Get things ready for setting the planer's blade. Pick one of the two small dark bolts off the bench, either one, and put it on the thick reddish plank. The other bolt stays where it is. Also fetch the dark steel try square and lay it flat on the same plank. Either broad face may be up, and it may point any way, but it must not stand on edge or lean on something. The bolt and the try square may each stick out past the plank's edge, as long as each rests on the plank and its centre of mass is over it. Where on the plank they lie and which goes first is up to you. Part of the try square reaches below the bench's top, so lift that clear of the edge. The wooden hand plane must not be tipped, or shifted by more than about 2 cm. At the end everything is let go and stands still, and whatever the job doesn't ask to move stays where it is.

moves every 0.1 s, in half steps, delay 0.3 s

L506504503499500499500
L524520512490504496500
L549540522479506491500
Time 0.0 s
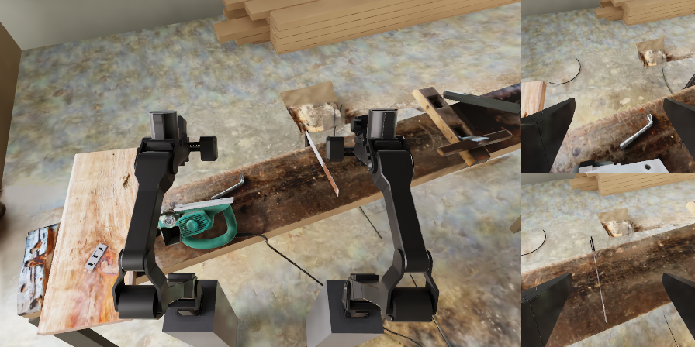C557 R562674384498566575600502501086 L448673383499565576600500501086

L573558528470508488500
L594574529462510488500
L612590525455510490500
L625604512448510494500
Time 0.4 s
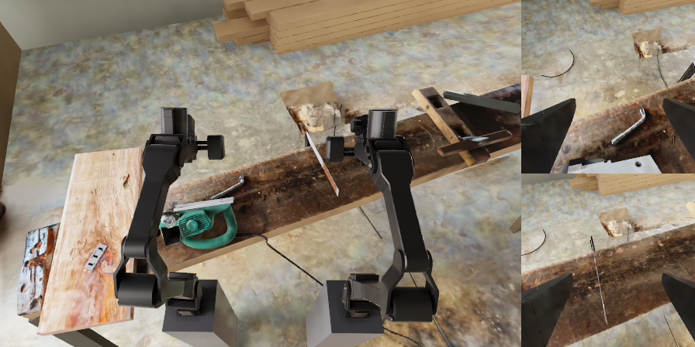C557 R562674384498566575600502501086 L456681387505574567600495498086

L631612496446508498500
L631616482449506504500
L627616466451506508500
L612610455454504514500
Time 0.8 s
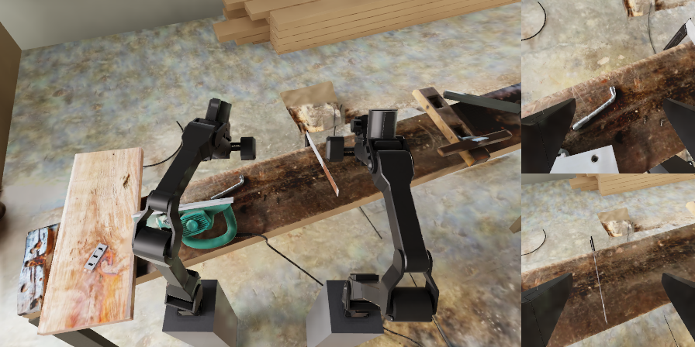C557 R562674384498566575600502501086 L484704388512594533599490494086

L594596449462504516500
L575582450471504516500
L553562459479502513500
L531536474486500509500
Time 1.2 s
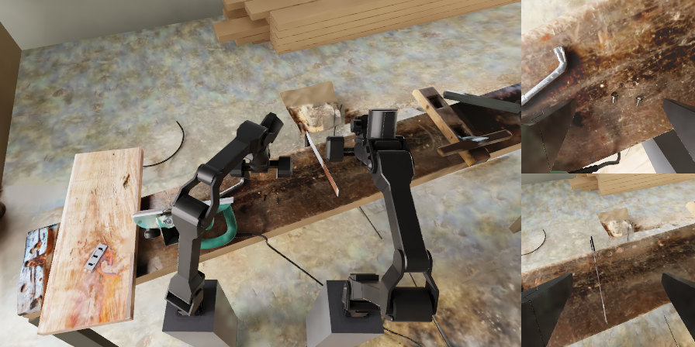C557 R562674384498566575600502501086 L505725379503600504600498493086

L513514490494500503500
hold
hold
hold
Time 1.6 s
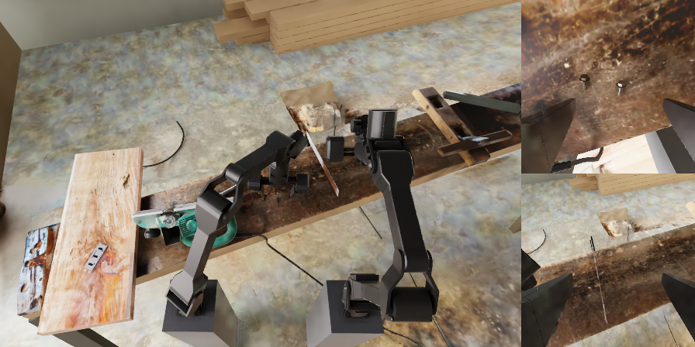C557 R562674384498566575600502501086 L510731374497600495600503493086

hold
L503512503500502500460
L504524507500504500460
L504530507500504500465
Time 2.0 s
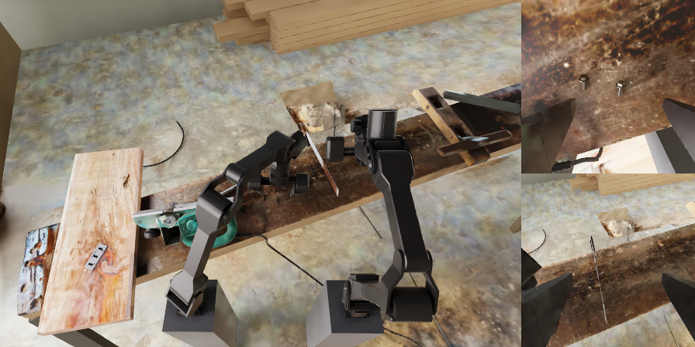C557 R562674384498566575600502501086 L510731374497600496600503493086

L504526507500504500487
L501514504
L499504501500500500493
L500502500500500500495
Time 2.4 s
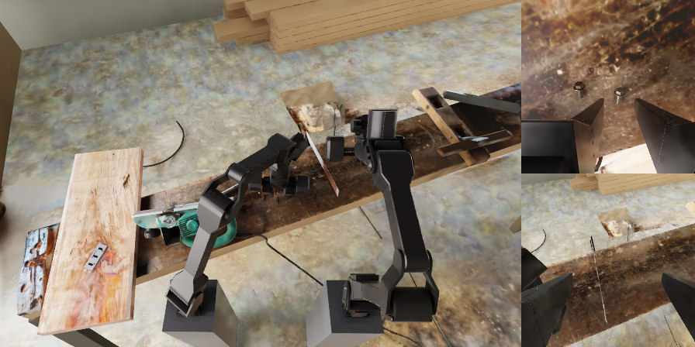C557 R562674384498566575600502501086 L511736376497600496600502491039

L500500500
hold
hold
hold
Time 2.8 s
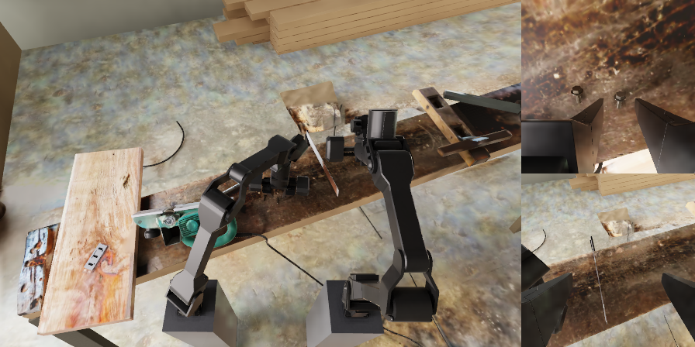C557 R562674384498566575600502501086 L511737376497600496599502490032

hold
L499512501
L500524500
L499520499
L499514499
L499512499
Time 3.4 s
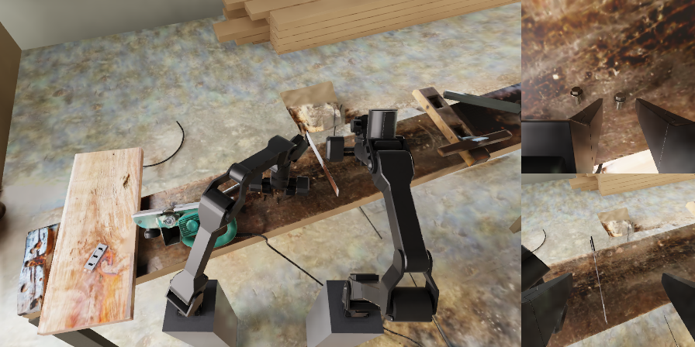C557 R562674384498566575600502501086 L511739376498600496600502490032

L499508499
L500504500
L500500500500500500468
L500500500500500500468
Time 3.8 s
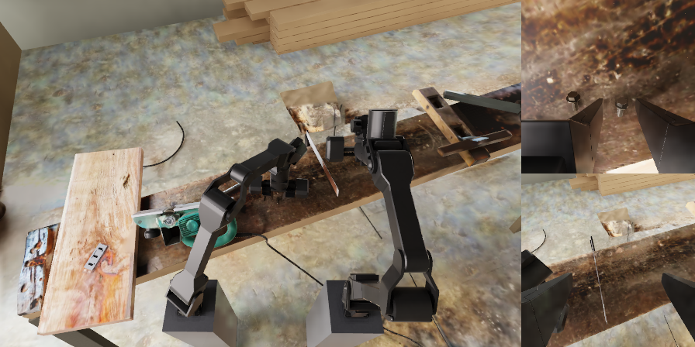C557 R562674384498566575600502501086 L511741376497600496600502490032

L499502499499500501483
L500502500500500500491
L500500500500500500491
L500500500500500500491
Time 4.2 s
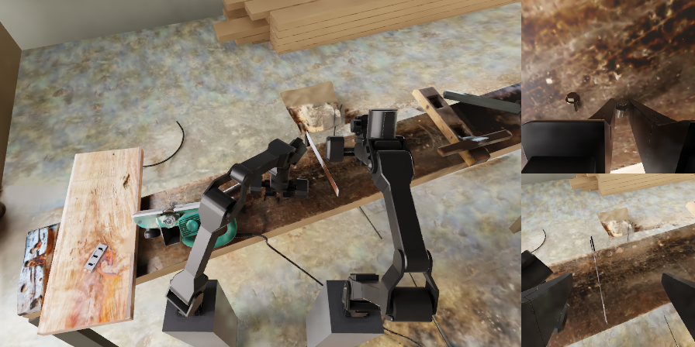C557 R562674384498566575600502501086 L511741376497600496600502490009

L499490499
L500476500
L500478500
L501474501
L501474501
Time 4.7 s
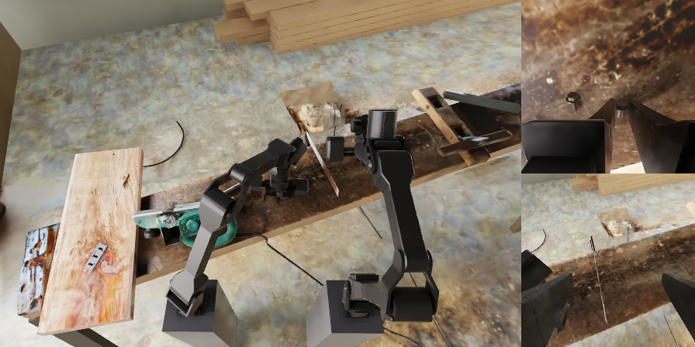C557 R562674384498566575600502501086 L511738376497600496600502490009

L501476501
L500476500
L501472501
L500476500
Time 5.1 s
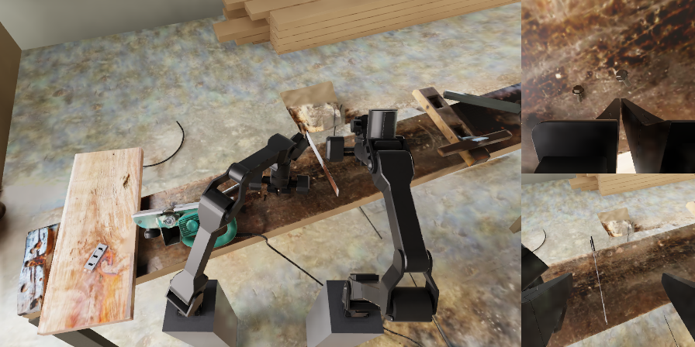C557 R562674384498566575600502501086 L511734376497600495600502490000

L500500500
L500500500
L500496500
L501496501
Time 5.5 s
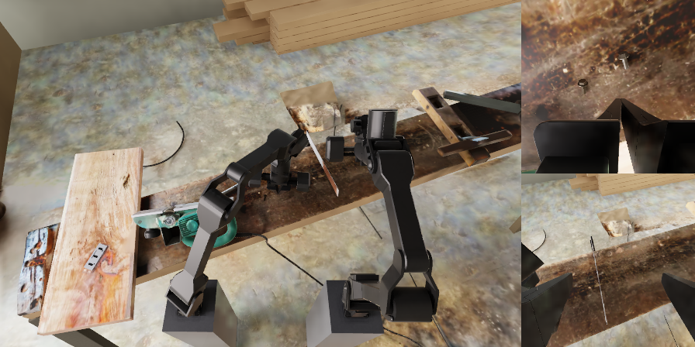C557 R562674384498566575600502501086 L511731376497600496600502490000

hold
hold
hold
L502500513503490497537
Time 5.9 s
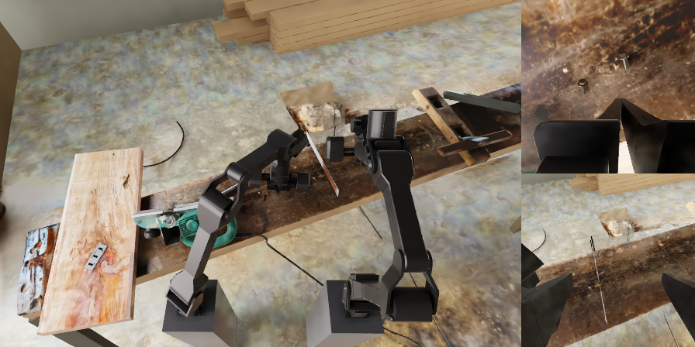C557 R562674384498566575600502501086 L511731376497600496600502490000

L506504523504480496537
L506506520503482497529
L505506521503482497507
L506506523504480496500
L505504521504482496500
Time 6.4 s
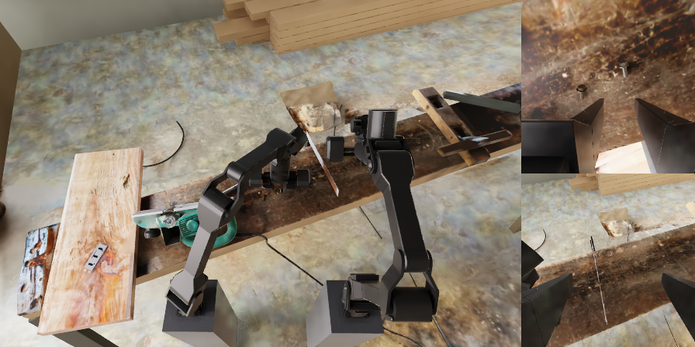C557 R562674384498566575600502501086 L511732379499600498600501501038

L506504520504484496500
L506506520503484497500
L505506518503484497500
L503502514504486499500
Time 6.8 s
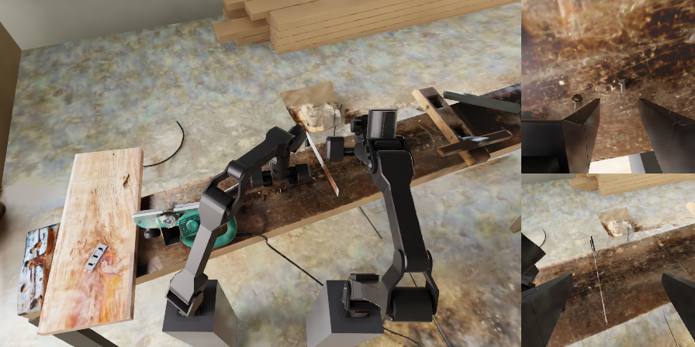C557 R562674384498566575600502501086 L512733383501600501599499511037

L503502506503494500495
L503502503500498500495
hold
hold
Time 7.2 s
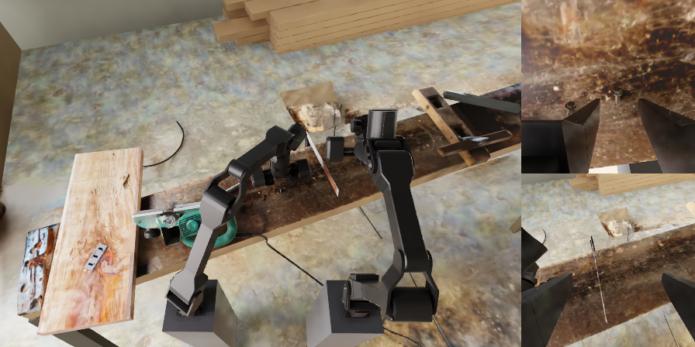C557 R562674384498566575600502501086 L513734385502600503598497520032

hold
hold
hold
L500506500
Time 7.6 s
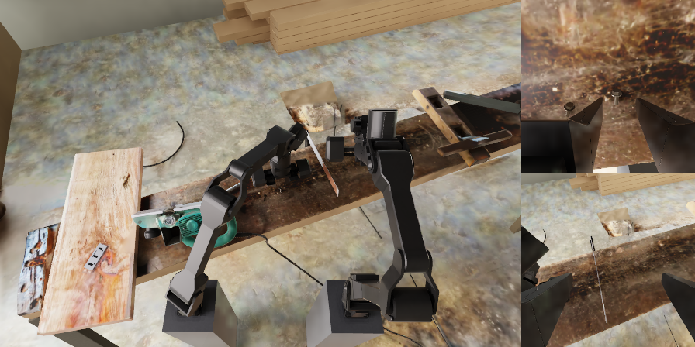C557 R562674384498566575600502501086 L513734385502600503598498520032

L500512500
L501514499
L500512500
L500510500
L500512500
L500510500
L500508500
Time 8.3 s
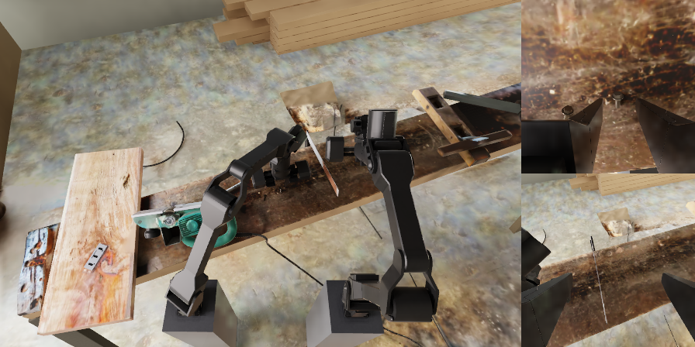C557 R562674384498566575600502501086 L513736385502600503598498520032

L500508500
L500510500
L500510500
L500510500
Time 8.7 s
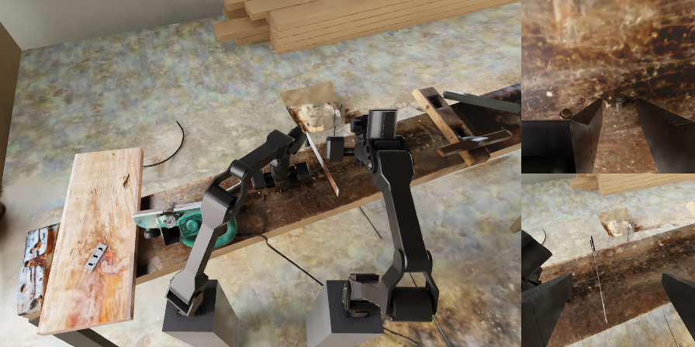C557 R562674384498566575600502501086 L513738385502600503598498520032

L500508500
L500510500
L500508500
L500506500
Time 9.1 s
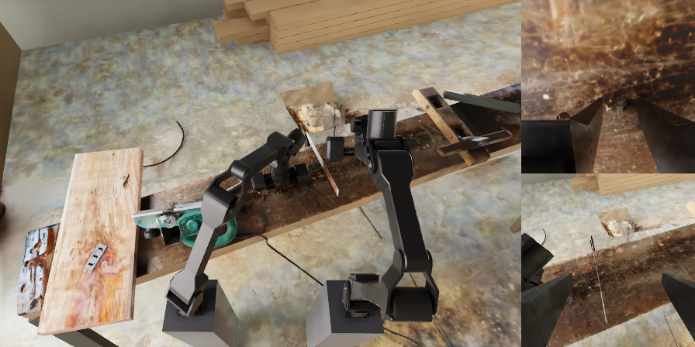C557 R562674384498566575600502501086 L513740385502600503598498520032

hold
hold
hold
L500500500500500500468
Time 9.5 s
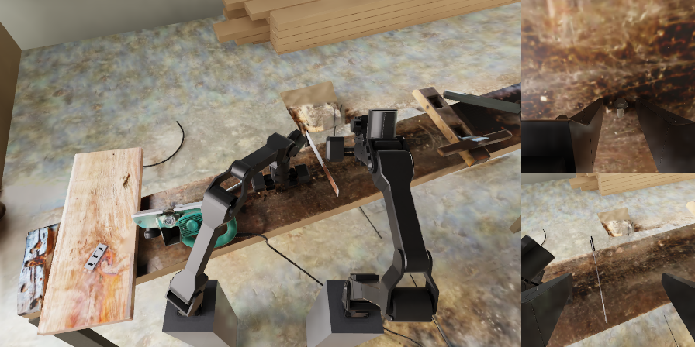C557 R562674384498566575600502501086 L513741385502600503598497520032

L500500500500500500468
L500500497500502500483
L506498500501502499491
L501500499500500500491
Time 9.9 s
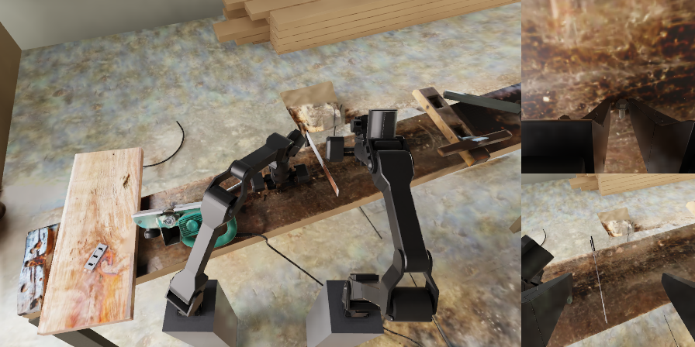C557 R562674384498566575600502501086 L512741385501600502598498521009

L501500499500500500491
hold
hold
hold
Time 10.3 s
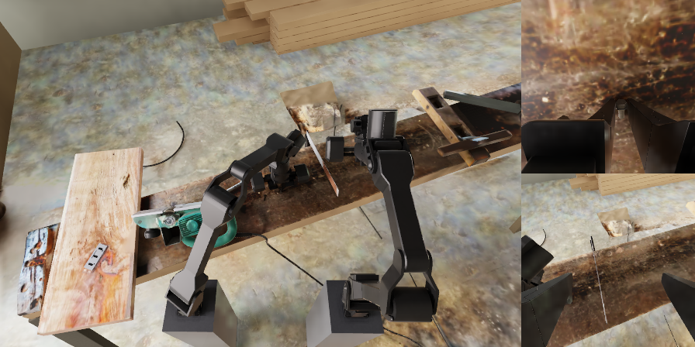C557 R562674384498566575600502501086 L513741385502600503598498520009

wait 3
L500488500
L500474500
L500476503
L500476503
L499472504
L499474504
L497474503
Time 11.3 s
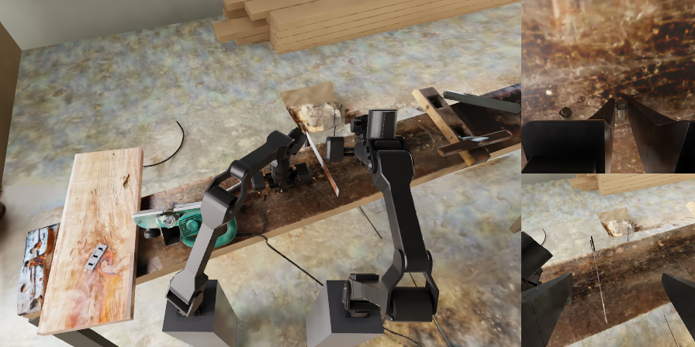C557 R562674384498566575600502501086 L513737385502600502598498520009

L500470503
L500476503
L499474504
L500472503
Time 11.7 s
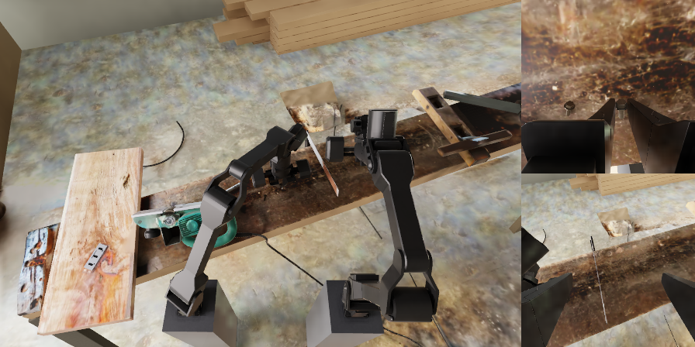C557 R562674384498566575600502501086 L513732385502600502598498520009

L499474504
L497476503
L500472503
L500476503
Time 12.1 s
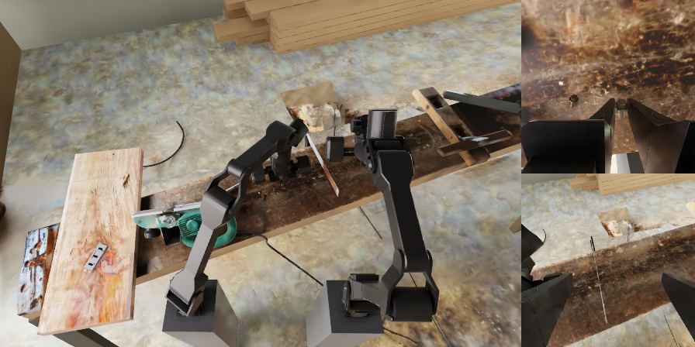C557 R562674384498566575600502501086 L513727385502600502598497520009

L500488503
L499496501
hold
L499498504
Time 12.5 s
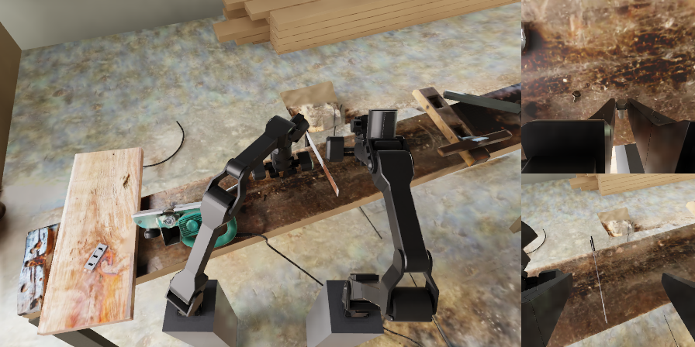C557 R562674384498566575600502501086 L514724385502600502598498520009

hold
L499496504
hold
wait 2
L492500506
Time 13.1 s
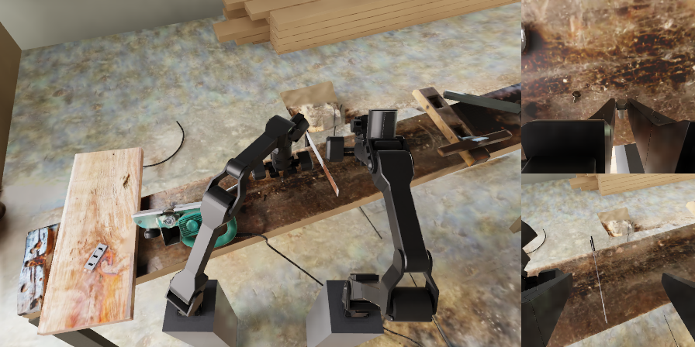C557 R562674384498566575600502501086 L513724386502600503598497520009

L469500520501496499491
L434502539500492500491
L401502557503488500491
L370504566504486501491
L339504567503484503491
L313504562503480503491
